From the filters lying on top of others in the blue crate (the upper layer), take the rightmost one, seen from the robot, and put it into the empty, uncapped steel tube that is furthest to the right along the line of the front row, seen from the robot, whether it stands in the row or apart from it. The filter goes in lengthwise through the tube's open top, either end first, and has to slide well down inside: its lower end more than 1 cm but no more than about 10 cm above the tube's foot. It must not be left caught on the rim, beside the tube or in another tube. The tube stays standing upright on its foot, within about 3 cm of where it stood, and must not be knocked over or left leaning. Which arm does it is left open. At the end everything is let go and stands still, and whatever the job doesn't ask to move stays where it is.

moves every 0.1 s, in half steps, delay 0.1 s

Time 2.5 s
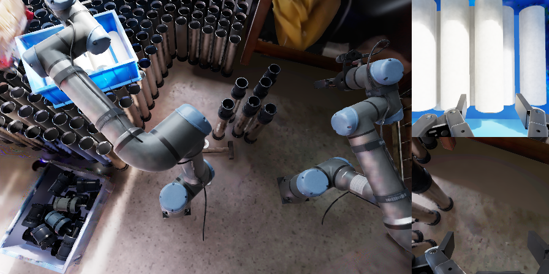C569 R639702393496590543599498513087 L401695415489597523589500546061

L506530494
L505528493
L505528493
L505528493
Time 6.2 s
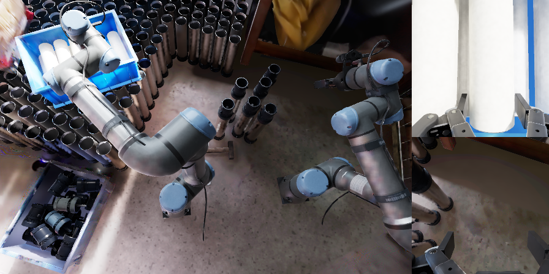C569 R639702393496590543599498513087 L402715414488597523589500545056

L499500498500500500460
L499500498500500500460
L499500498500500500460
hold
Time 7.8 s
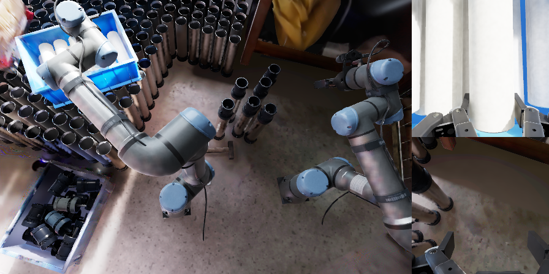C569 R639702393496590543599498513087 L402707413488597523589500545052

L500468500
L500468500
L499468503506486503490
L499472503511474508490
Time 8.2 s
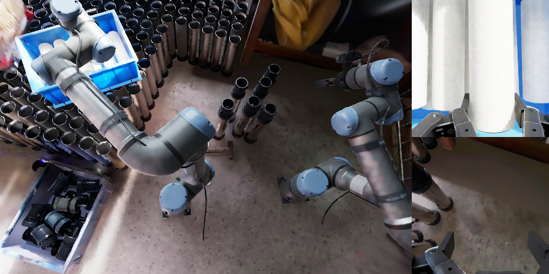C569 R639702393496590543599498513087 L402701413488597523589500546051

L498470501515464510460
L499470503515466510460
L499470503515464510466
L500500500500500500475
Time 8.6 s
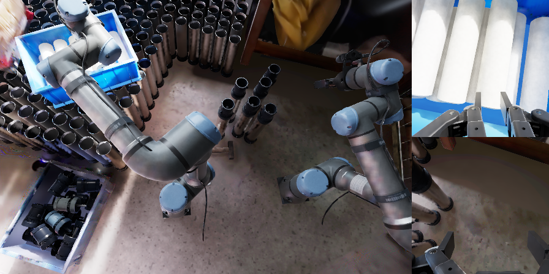C569 R639702393496590543599498513087 L402696413477593528578500563022

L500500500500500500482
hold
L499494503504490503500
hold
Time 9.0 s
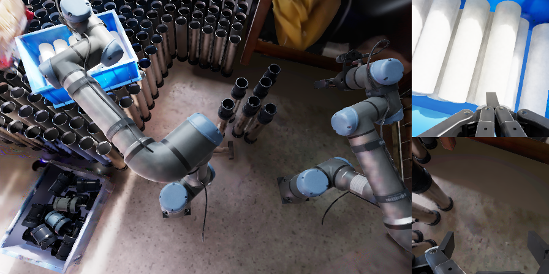C569 R639702393496590543599498513087 L401695413476593528576500565000

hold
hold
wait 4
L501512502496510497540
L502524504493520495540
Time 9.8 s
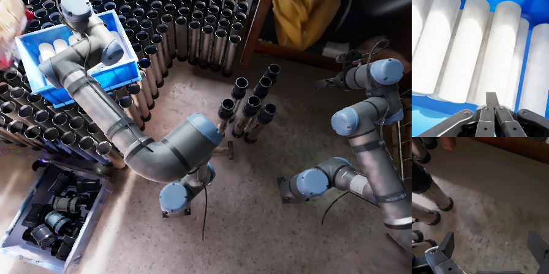C569 R639702393496590543599498513087 L402695413476593528576500565001

L503530505492524493540
L500530504491524491540
L500532504489524492532
L500532504489526492518
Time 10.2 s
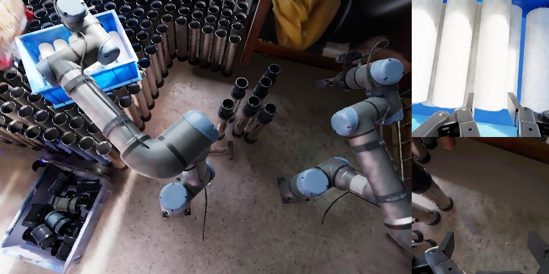C569 R639702393496590543599498513087 L402700414484595525585500553049

L501528502494514497505
L501524502499506498500
L499524498
L500520500
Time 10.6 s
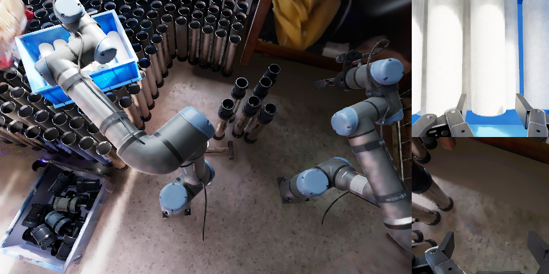C569 R639702393496590543599498513087 L402706415488597523589500545061

L499518498
L499516498
L499514498
L499508498
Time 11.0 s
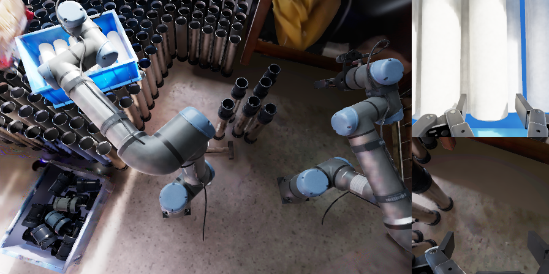C569 R639702393496590543599498513087 L402709415488597523589500545061

L498508501
L500510500
L500510500
L499510498
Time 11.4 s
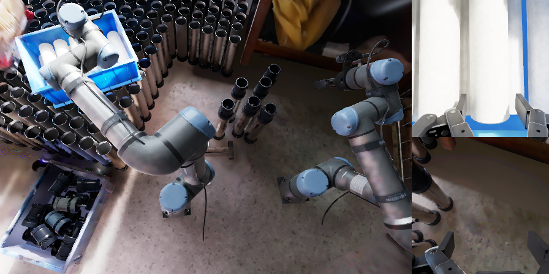C569 R639702393496590543599498513087 L402711415488597523589500545061

L499506498
L500506500
L500506500
L500506500
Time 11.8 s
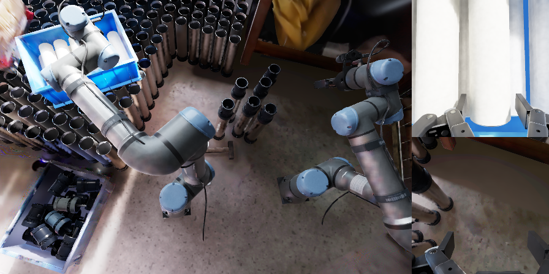C569 R639702393496590543599498513087 L402712415488597523589500545061

L499506498
L499504498
L500504500
L500504500
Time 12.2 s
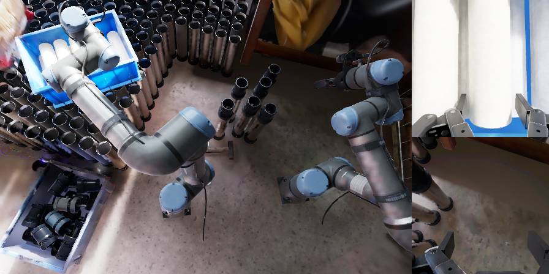C569 R639702393496590543599498513087 L402714415488597523589500545061

L500504500
L500504500
L500504500
L500506500
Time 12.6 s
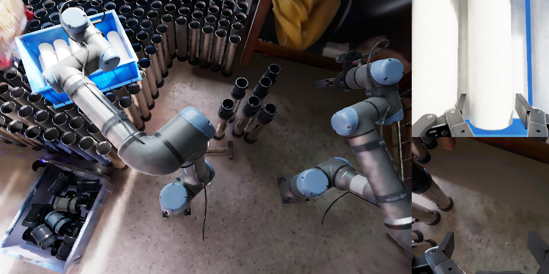C569 R639702393496590543599498513087 L402714415488597523589500545061

L500506500
L500504500
hold
hold
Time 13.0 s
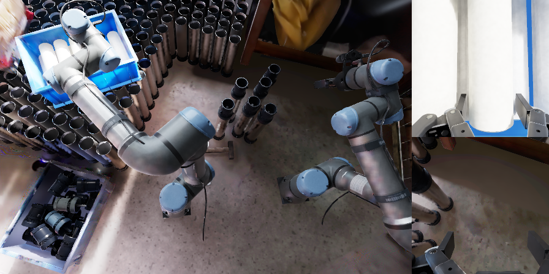C569 R639702393496590543599498513087 L402715415488597523589500545061

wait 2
L499500498500500500460
L499500498500500500460
L499500498500500500460
L500500500500500500460
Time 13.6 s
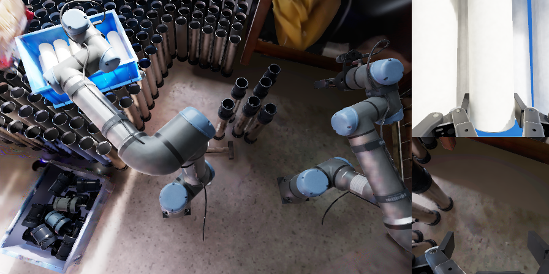C569 R639702393496590543599498513087 L402715415488597523589500545052

L500500500500500500460
L500500500500500500460
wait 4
L500488500
L500476500
L500466500
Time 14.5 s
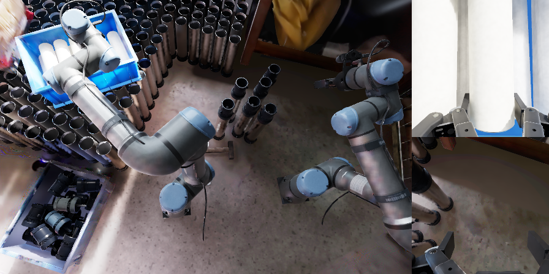C569 R639702393496590543599498513087 L402715415488597523589500545052

L500466500
L500466500
L500478500
L500478500
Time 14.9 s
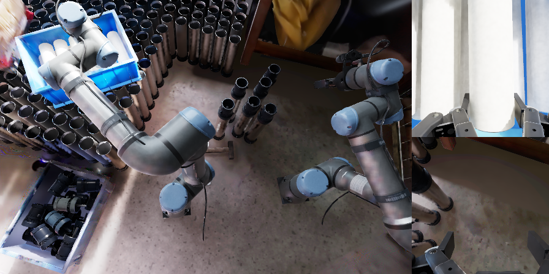C569 R639702393496590543599498513087 L402709415488597523589500545052

L500476500
L498468501
L498470501
L498470501
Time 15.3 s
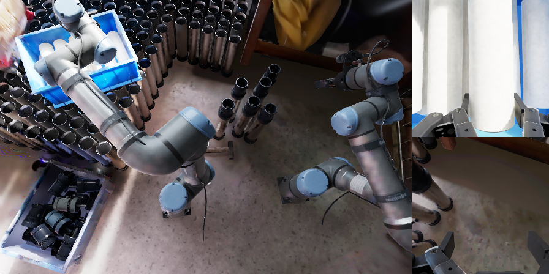C569 R639702393496590543599498513087 L402704415488597523589500545052

L498470501505488504490
L498472501510474506490
L498472501515464510490
L501470502515464510490
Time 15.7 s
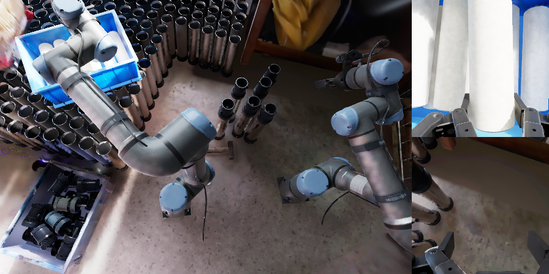C569 R639702393496590543599498513087 L402698415483595526584500554052

L500470500513466511490
L500470500513466511490
L500472500513466511490
L501472502512464514490
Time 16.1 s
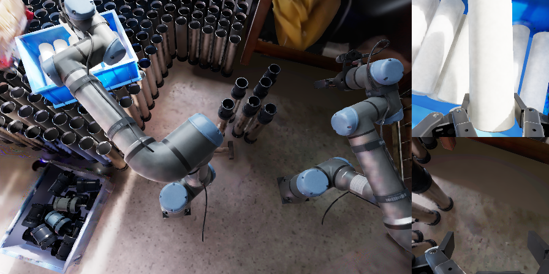C569 R639702393496590543599498513087 L402693415471591529570500571052

L500470500510464515490
L500470500510464515490
L500482500507478508490
L501492502502490504490
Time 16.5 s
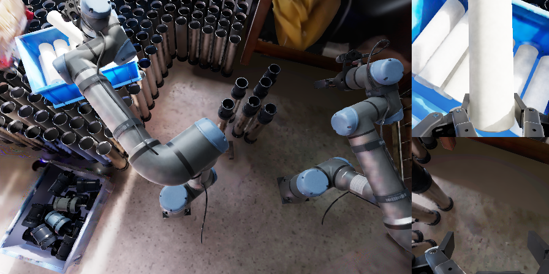C569 R639702393496590543599498513087 L401688415457586527553500585052

hold
hold
hold
hold
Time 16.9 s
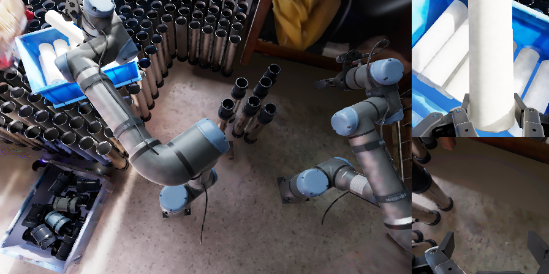C569 R639702393496590543599498513087 L401687415456586526551500586052

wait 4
L504500503502500499490
L511502512505498497490
L525502530511496494490
L541500546516494491490
L555500559521492488490
L568498570525490484490
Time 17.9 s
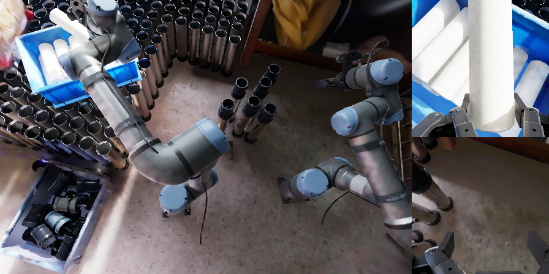C569 R639702393496590543599498513087 L406687420458586531549493587052

L583500580528488480490
L598500588530488477490
L613498593531488474490
L626496593531486469490
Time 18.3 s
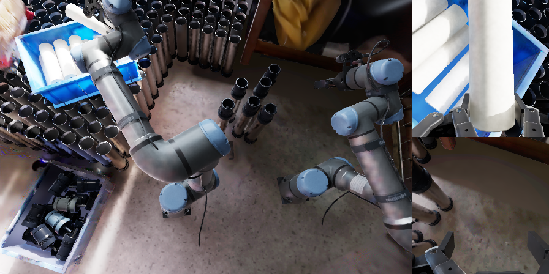C569 R639702393496590543599498513087 L419687433465584541541475588052

L638498593530486463490
L650492591530486459490
L659492586528486455490
L668490579525486454490
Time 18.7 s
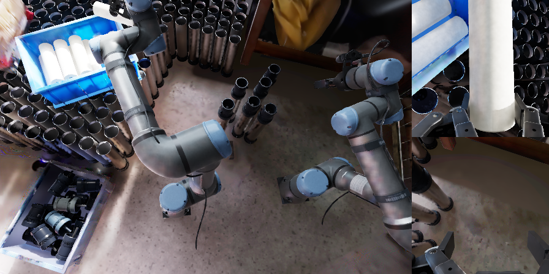C569 R639702393496590543599498513087 L443687449479581555525451583052

L674490572523488451490
L678488562521490450490
L679486553515490448490
L680486541511492449490
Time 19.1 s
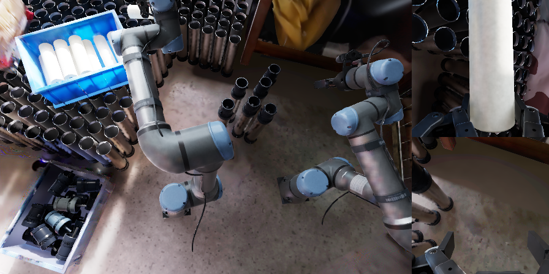C569 R639702393496590543599498513087 L479685464500575566498434575052

L677486531508494448490
L671486521504494450490
L663488514502496453490
L651488506498496458490
